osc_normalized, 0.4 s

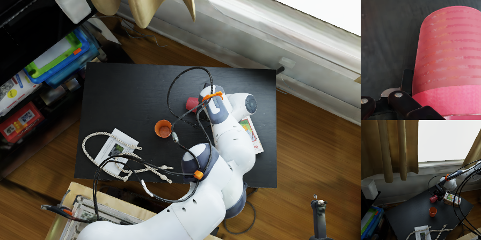R 600 -14 35, -1 55 -83, 100 5 2, 73. Camera 244 -82 1485, 18 8 -98, 35 -94 -2

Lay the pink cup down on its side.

[-0.001, 0.000, 0.001, -0.003, 0.001, 0.006, 0.26]
